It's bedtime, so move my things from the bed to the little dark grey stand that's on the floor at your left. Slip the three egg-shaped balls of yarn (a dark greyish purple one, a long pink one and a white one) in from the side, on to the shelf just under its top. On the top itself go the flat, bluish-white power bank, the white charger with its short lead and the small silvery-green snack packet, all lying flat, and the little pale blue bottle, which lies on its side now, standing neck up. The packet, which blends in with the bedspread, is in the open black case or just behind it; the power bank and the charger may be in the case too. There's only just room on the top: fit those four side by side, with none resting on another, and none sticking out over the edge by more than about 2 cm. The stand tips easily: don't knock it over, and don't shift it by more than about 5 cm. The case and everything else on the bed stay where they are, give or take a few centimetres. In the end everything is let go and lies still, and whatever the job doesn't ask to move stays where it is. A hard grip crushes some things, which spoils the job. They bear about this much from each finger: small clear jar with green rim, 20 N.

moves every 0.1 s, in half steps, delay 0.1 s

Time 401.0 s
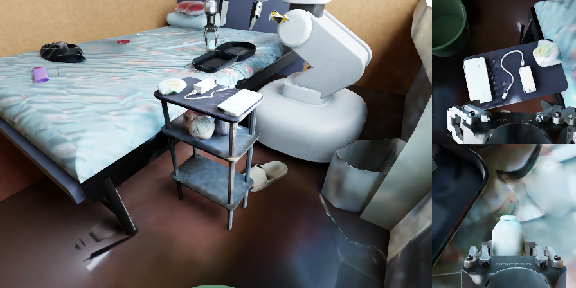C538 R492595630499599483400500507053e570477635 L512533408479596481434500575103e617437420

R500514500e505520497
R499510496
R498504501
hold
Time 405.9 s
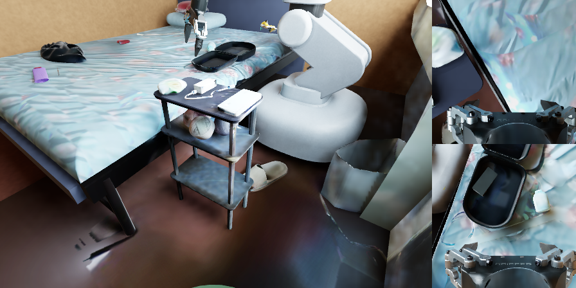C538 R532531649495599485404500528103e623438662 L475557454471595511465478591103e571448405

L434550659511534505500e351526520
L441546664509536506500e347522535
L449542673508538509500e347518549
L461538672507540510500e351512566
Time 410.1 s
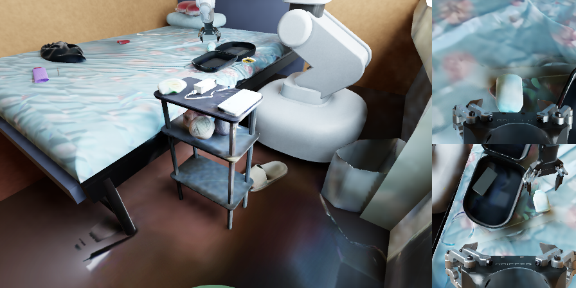C538 R532531649495599485404500528103e623438662 L492591628504581559600501493093e492454531

L502526518e497546492
L500514510e491536480
L498510511
L498512511
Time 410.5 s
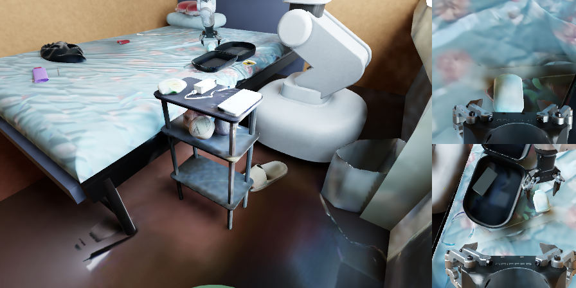C538 R532531649495599485404500528103e623438662 L492596631504581559600501492093e492462531

L500512510
L502512511
L501510509e499524491
L501510509e497526488
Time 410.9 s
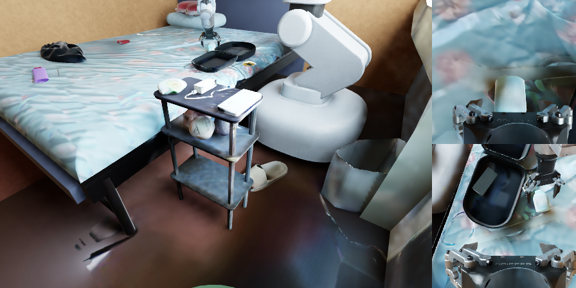C538 R532531649495599485404500528103e623438662 L492598633504581559600501492093e493465532

L498510508
L499506506
hold
hold
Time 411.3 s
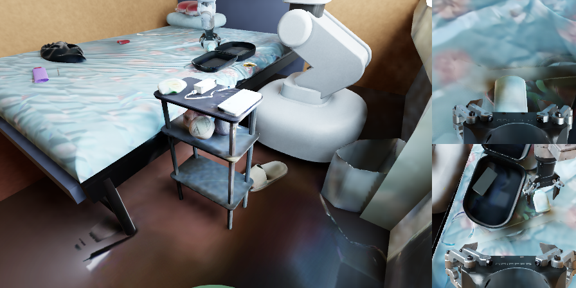C538 R532531649495599485404500528103e623438662 L492600634503581559600501493093e493468531

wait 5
L500500500500500500492
L500500500500500500492
L498500501500500500484
L498500501500500500484
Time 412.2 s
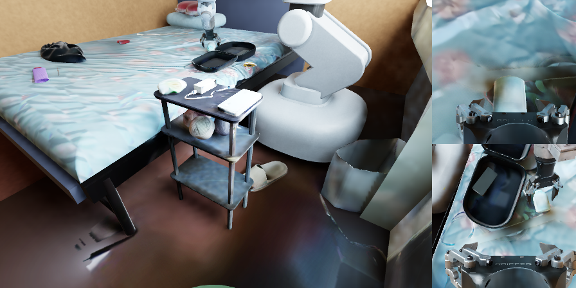C538 R532531649495599485404500528103e623438662 L492599634504581559600501493085e493468531

L500500500500500500484
L502500499500500500484
L502500499500500500484
L500500500500500500484
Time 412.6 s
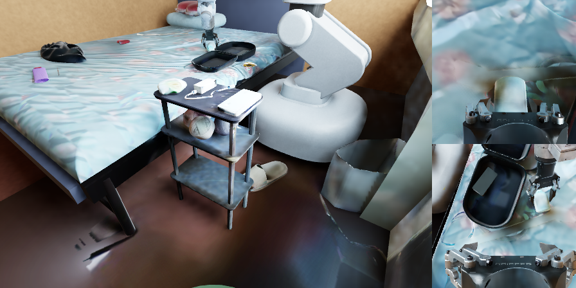C538 R532531649495599485404500528103e623438662 L492600634503581559600501493064e493468531

L500500500500500500484
L500500500500500500484
L500500500500500500484
L500500500500500500492
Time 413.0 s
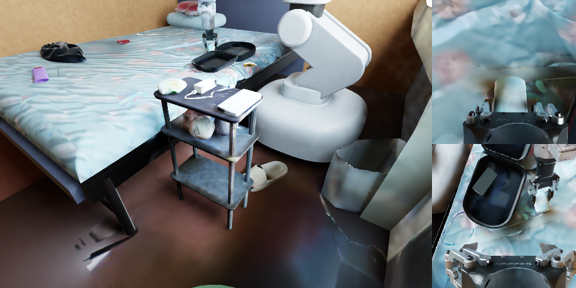C538 R532531649495599485404500528103e623438662 L492600634504581559600501493053e493468531

L500500500500500500492
L500480500500500500492
L500462500
L497426502
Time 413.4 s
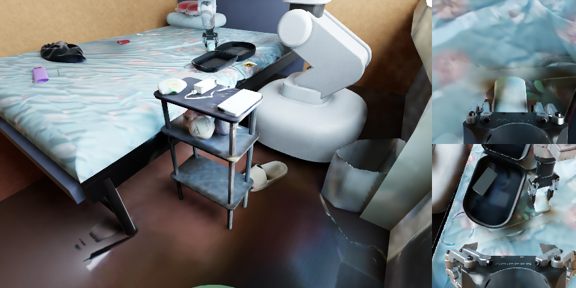C538 R532531649495599485404500528103e623438662 L493598634504581558600501492053e492466530

L498402501
L499410506e481446465
L503434505e485468467
L506470501
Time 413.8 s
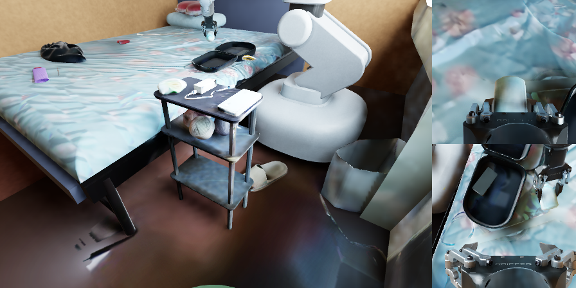C538 R532531649495599485404500528103e623438662 L492582634503581558600501493053e489456526

L504488502
hold
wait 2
L501498487497502502490e500488500
L505498448485512506490e502456499
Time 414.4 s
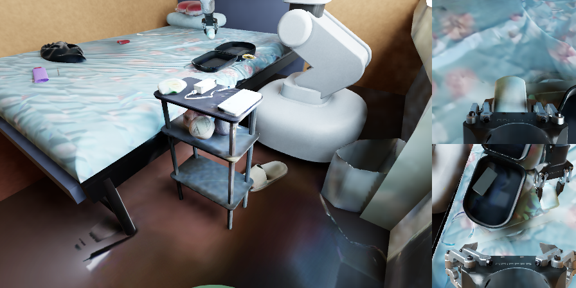C538 R532531649495599485404500528103e623438662 L493580634504581558600501492053e489453524

L505494387471520510490e507412500
L492486329457524515490e517376496
L474476275446522517490e528356491
L457458239442514518490e541348482
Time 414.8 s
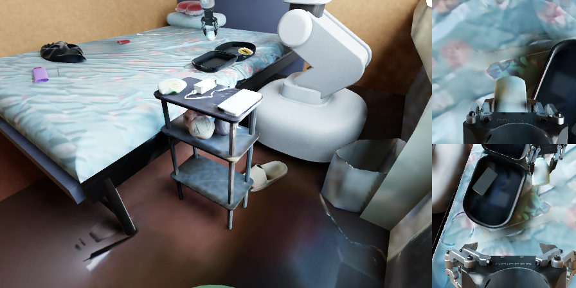C538 R532531649495599485404500528103e623438662 L492579608504593537598505479053e491436523

L449438224441504516490e550354473
L456428242447496512490e555372470
L471430292460492508490e550402473
L486452366475492505490e534440482
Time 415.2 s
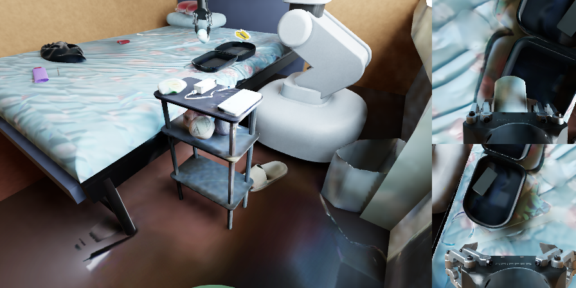C538 R532531649495599485404500528103e623438662 L484568556495600500597505475053e499411518

L497480446489496502490e514474493
L501496487
hold
hold
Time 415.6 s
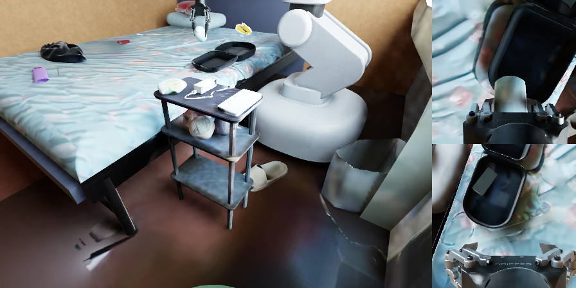C538 R532531649495599485404500528103e623438662 L482563544493600493597505477053e503404516

hold
L496508469494498502490e498502501
L483526390478494503490e491514504
L472540286457488505490e481530508
L474534197440484507490e475544510
L489518297459490504490e482530505
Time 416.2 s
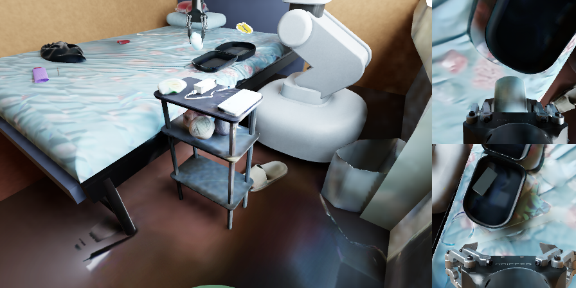C538 R532531649495599485404500528103e623438662 L478568515491596472598504481053e501408517

L500494274453490503490e480536506
L501460204437490507490e477546509
L511464269451490502490e482536505
L523442297454494500490e483534504
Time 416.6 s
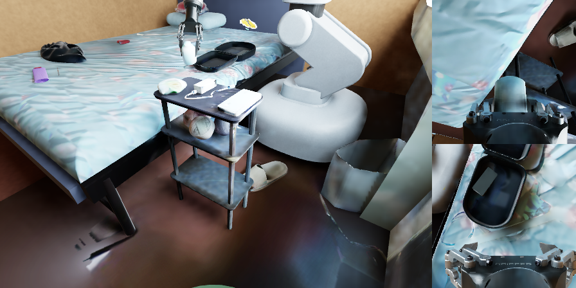C538 R532531649495599485404500528103e623438662 L477565464491579439599502487053e497415519

L515410278445498501490e483540507
L530392268441494499490e482542505
L521428364466498499490e489528502
L507470447487500499490e496512501
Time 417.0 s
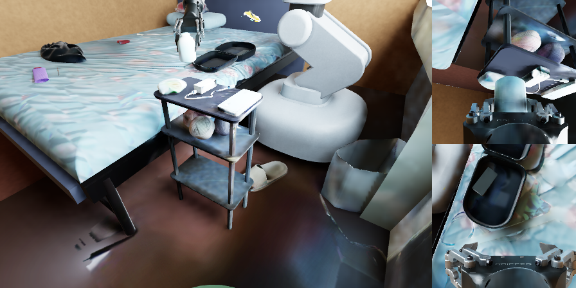C538 R532531649495599485404500528103e623438662 L481549424492554416599499490053e494422520

L504494488
hold
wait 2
L500522500
L499542498
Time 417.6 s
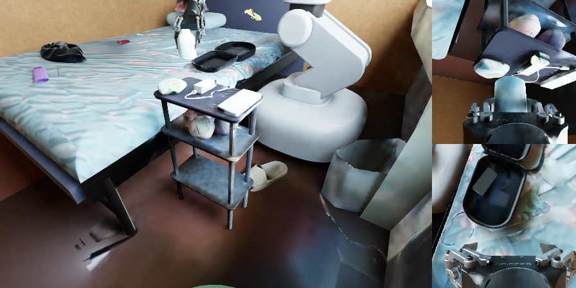C538 R532531649495599485404500528103e623438662 L481547420492551414599498490053e493424521

L500554500e493570539
L498548501e499572552
L494538499
L495530496
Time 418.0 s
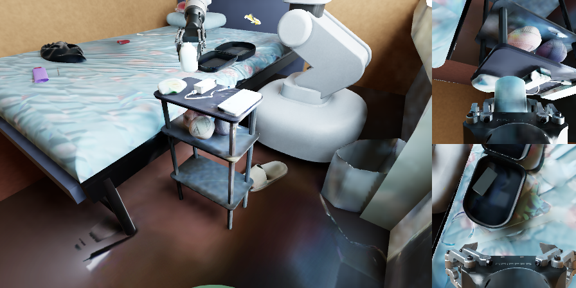C538 R532531649495599485404500528103e623438662 L482556420493551414599498490053e492434526

L497520499e502532521
L498516501e504530524
L497514499
L499516498
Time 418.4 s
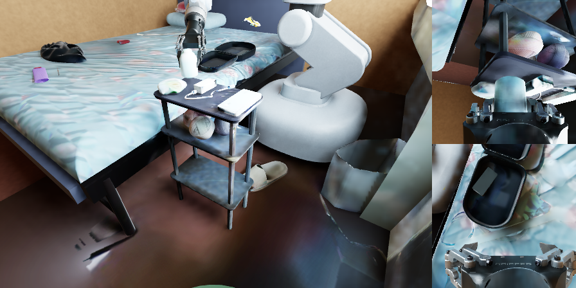C538 R532531649495599485404500528103e623438662 L482560420493551414599498490053e492440528

L498514501
L498514501
L498514501e502520511
L498514501e503522512
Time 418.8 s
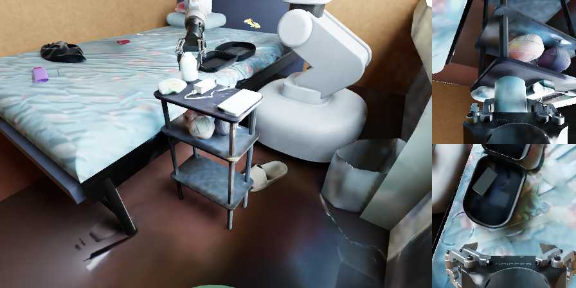C538 R532531649495599485404500528103e623438662 L482563420493551414599498490053e492443529

L497508499
L499504498
hold
hold
